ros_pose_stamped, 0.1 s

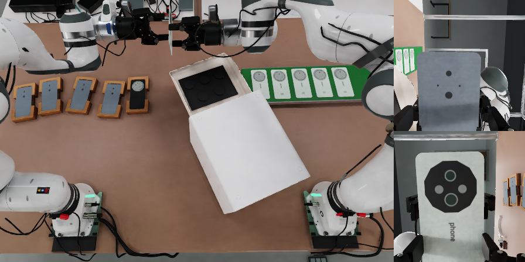R 521 100 398, -2 100 -1, 0 -1 -100, 73. L 556 116 402, 1 -100 1, 0 1 100, 89. Camera -76 3 1047, 35 2 -94, -1 -100 -2
right_pose: {position: {x: 0.5209, y: 0.0999, z: 0.3984}, orientation: {x: -0.710, y: -0.007, z: 0.006, w: 0.704}}
right_gripper: {position: 0.0730}
left_pose: {position: {x: 0.5557, y: 0.1160, z: 0.4019}, orientation: {x: 0.705, y: 0.006, z: 0.004, w: 0.709}}
left_gripper: {position: 0.0891}

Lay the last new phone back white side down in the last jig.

right_pose: {position: {x: 0.5248, y: 0.1076, z: 0.3984}, orientation: {x: -0.708, y: -0.004, z: 0.007, w: 0.706}}
right_gripper: {position: 0.0634}
left_pose: {position: {x: 0.5557, y: 0.1158, z: 0.4019}, orientation: {x: 0.705, y: 0.006, z: 0.004, w: 0.709}}
left_gripper: {position: 0.0887}
